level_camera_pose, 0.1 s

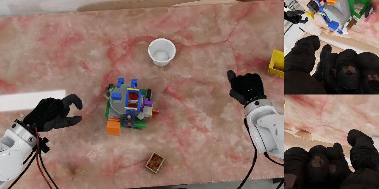R 301 1065 429, -36 87 32, -10 31 -95, 27, tips 12 -126 198, 7 -168 198, 8 -122 129, 21 -120 123, 32 -118 111. L -176 947 295, 96 28 1, -4 9 100, 18, tips -4 127 186, -6 161 189, -1 122 126, 9 123 120, 18 125 100. Camera 1214, 0 94 35, 100 0 0
R575766357464587532490531405027t500500500i500500500m500500500r500500500l500500500 L456737324596528501496509600018t500500500i500500500m500500500r500500500l500500500

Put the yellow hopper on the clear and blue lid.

R591770363468586540483536408026 L456737324596528501496509600020t501500500i500499500
